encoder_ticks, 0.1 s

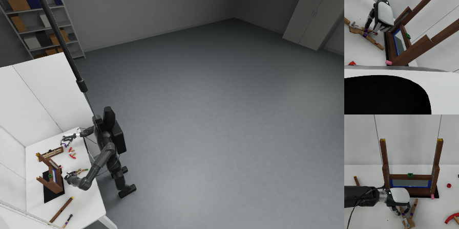R joints 10 -39 13 -25 -23 11 -22, 403 -262 165, 54 80 -26, 67 -21 71, 43, tips -61 120 175, -55 187 167, -41 122 106, -58 127 97, -85 124 93. L joints -62 38 -96 10 21 -12 4, 419 51 9, -9 -5 -99, 32 -95 2, 21, tips -6 131 184, -6 173 179, 5 124 115, 24 130 113, 45 130 116. Camera -29 1224 1692, -37 -59 -72, -84 53 0
2167,1603,2194,1760,1790,2175,1801,43,-61,120,175,-55,187,167,-41,122,106,-58,127,97,-85,124,93,1339,2476,959,2165,2287,1914,2089,21,-6,131,184,-6,173,179,5,124,115,24,130,113,45,130,116

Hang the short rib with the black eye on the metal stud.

2167,1603,2194,1760,1790,2175,1801,50,-61,121,175,-55,186,167,-41,122,106,-58,127,97,-85,124,93,1315,2498,967,2134,2269,1915,2071,28,-6,132,184,-6,172,179,5,124,115,24,130,113,45,130,116
